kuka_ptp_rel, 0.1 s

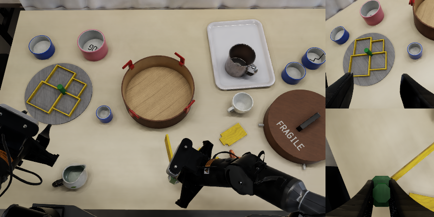R joints 53 73 -33 31 25 -35, 130 -39 122, 12 54 -83, 90 -41 -13, 18. L joints -14 37 -39 9 51 18, 202 278 263, 75 -3 -66, -37 -85 -38, 54. Camera 8 -16 849, 37 3 -93, 3 -100 -1

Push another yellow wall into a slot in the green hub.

R: PTP_REL {A1 0.89, A2 5.58, A3 -4.63, A4 -1.85, A5 -0.36, A6 0.08}
R: GRIP(0.1)
L: PTP_REL {A1 3.70, A2 -0.22, A3 0.72, A4 -1.13, A5 -0.13, A6 -3.95}
L: GRIP(53.4)
